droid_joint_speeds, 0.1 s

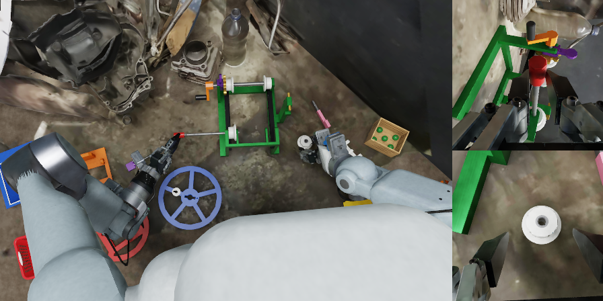R joints -54 37 -36 92 66 -12 25, 352 -245 47, 48 13 -87, 26 -97 -1, 65. L joints 9 -61 133 -72 157 -4 86, 389 168 139, 79 -58 -21, 26 0 97, 16. Camera 104 48 1194, 22 -2 -98, -9 -100 0

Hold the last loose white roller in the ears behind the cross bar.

[0.03, 0.08, -0.01, -0.13, -0.03, 0.01, -0.06, 0.35, 0.00, 0.00, 0.00, 0.00, 0.00, 0.00, 0.00, 1.00]
